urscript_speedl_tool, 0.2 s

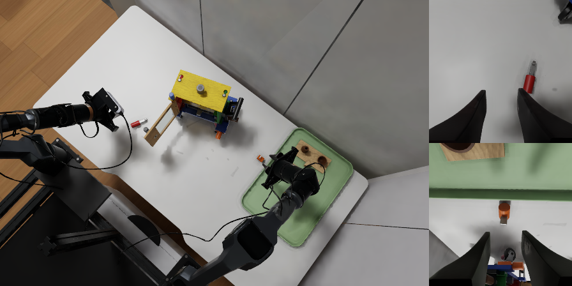R 188 1112 175, -33 86 39, -64 9 -76, 35. L -348 1077 356, 37 86 36, 65 3 -76, 35. Camera 1191, 0 98 22, 100 0 0

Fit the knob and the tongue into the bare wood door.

speedl(in_tool([0.035, 0.017, 0.056, -0.06, -0.03, -0.03]), a=5) # right
rq_move(163) # right
speedl(in_tool([-0.047, 0.060, 0.041, -0.24, 0.06, 0.48]), a=5) # left
rq_move(164) # left
